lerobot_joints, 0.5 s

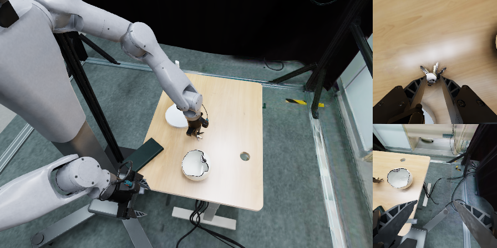R joints -93 -29 54 -125 81 30 -47, 364 -195 228, 59 9 -80, 15 -99 -1, 78. L joints 37 -63 11 -43 -92 38 10, 464 245 18, 17 4 -98, -26 -96 -8, 30. Camera 535 -394 953, -11 59 -80, 98 20 0
{"right_j1.pos": -93.0, "right_j2.pos": -28.7, "right_j3.pos": 54.5, "right_j4.pos": -125.3, "right_j5.pos": 80.6, "right_j6.pos": 29.9, "right_j7.pos": -46.6, "right_grip.pos": 100, "left_j1.pos": 37.1, "left_j2.pos": -63.5, "left_j3.pos": 11.0, "left_j4.pos": -43.4, "left_j5.pos": -92.4, "left_j6.pos": 38.2, "left_j7.pos": 10.3, "left_grip.pos": 38}

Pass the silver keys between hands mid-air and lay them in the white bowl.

{"right_j1.pos": -93.0, "right_j2.pos": -28.7, "right_j3.pos": 54.5, "right_j4.pos": -125.3, "right_j5.pos": 80.6, "right_j6.pos": 29.9, "right_j7.pos": -46.6, "right_grip.pos": 100, "left_j1.pos": 36.8, "left_j2.pos": -63.3, "left_j3.pos": 10.7, "left_j4.pos": -43.7, "left_j5.pos": -92.6, "left_j6.pos": 38.2, "left_j7.pos": 10.4, "left_grip.pos": 0}
